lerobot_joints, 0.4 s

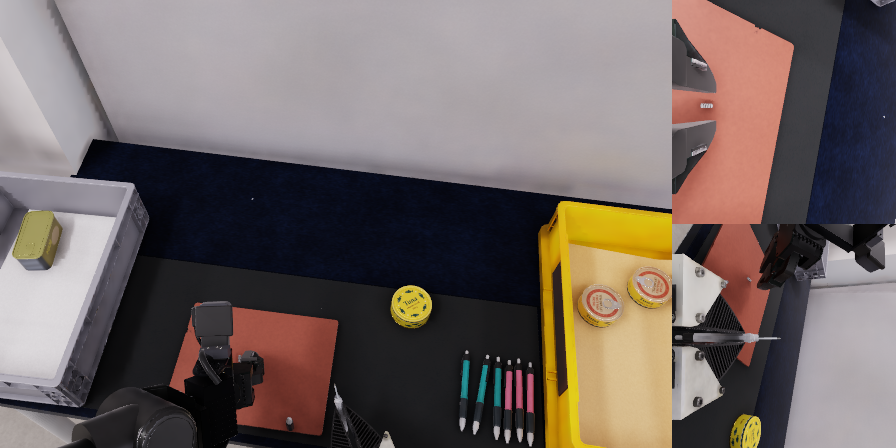R joints -2 -21 62 -62 -21 -34 -21, 421 14 89, 85 47 -24, 49 -87 0, 10. L joints -33 33 -75 -76 86 1 49, 506 206 43, 62 14 -77, 22 -97 0, 25. Camera 167 -16 1001, 54 9 -83, 16 -99 0
{"right_j1.pos": -1.8, "right_j2.pos": -21.0, "right_j3.pos": 62.4, "right_j4.pos": -62.3, "right_j5.pos": -21.1, "right_j6.pos": -33.9, "right_j7.pos": -20.7, "right_grip.pos": 12, "left_j1.pos": -33.1, "left_j2.pos": 33.2, "left_j3.pos": -74.8, "left_j4.pos": -75.6, "left_j5.pos": 86.0, "left_j6.pos": 0.9, "left_j7.pos": 49.1, "left_grip.pos": 31}

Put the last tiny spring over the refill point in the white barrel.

{"right_j1.pos": -1.8, "right_j2.pos": -21.0, "right_j3.pos": 62.4, "right_j4.pos": -62.3, "right_j5.pos": -21.1, "right_j6.pos": -33.9, "right_j7.pos": -20.7, "right_grip.pos": 0, "left_j1.pos": -32.8, "left_j2.pos": 32.5, "left_j3.pos": -74.7, "left_j4.pos": -74.5, "left_j5.pos": 85.2, "left_j6.pos": 0.2, "left_j7.pos": 49.2, "left_grip.pos": 14}
